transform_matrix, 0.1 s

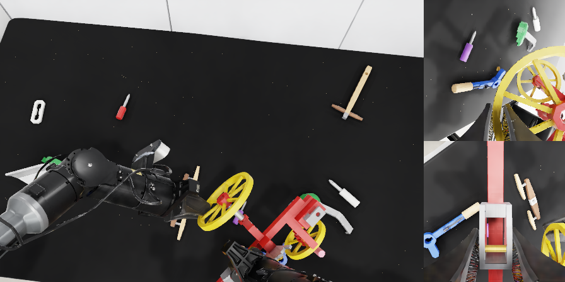R 144 -49 165, 24 37 -90, 51 74 44, 23. L 238 23 129, -2 -77 -64, 16 -63 76, 8. Camera 103 -8 800, 36 3 -93, 9 -100 0
right matrix: -0.827 0.507 0.243 0.144 0.562 0.739 0.371 -0.049 0.008 0.443 -0.896 0.165; gripper: 0.023
left matrix: 0.986 0.165 -0.024 0.238 0.087 -0.631 -0.771 0.023 -0.142 0.758 -0.636 0.129; gripper: 0.008

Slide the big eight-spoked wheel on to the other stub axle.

right matrix: -0.827 0.506 0.245 0.145 0.562 0.740 0.370 -0.049 0.006 0.444 -0.896 0.165; gripper: 0.000
left matrix: 0.986 0.167 -0.027 0.236 0.086 -0.633 -0.770 0.022 -0.146 0.756 -0.638 0.126; gripper: 0.000
